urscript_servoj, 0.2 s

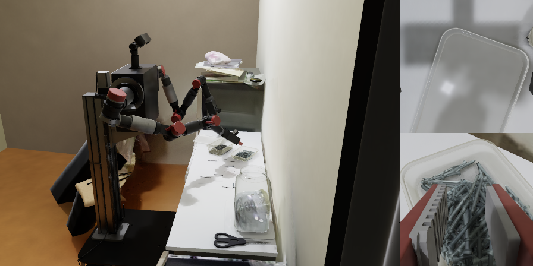R joints 156 -119 -141 -28 21 40 20, 550 176 88, 64 48 -60, 59 -81 -1, 20. L joints -107 -83 106 -133 -7 129 -22, 401 412 139, 33 1 -94, 2 -100 0, 70. Camera 517 -1775 859, -10 93 -34, 99 10 0
servoj([2.7217, -2.0813, -2.4620, -0.4946, 0.3617, 0.7016, 0.3463]) # right
rq_move(181) # right
servoj([-1.8732, -1.4474, 1.8465, -2.3188, -0.1261, 2.2468, -0.3783]) # left
rq_move(0) # left

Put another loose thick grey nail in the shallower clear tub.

servoj([2.7212, -2.0793, -2.4323, -0.5003, 0.3440, 0.7528, 0.3641]) # right
rq_move(183) # right
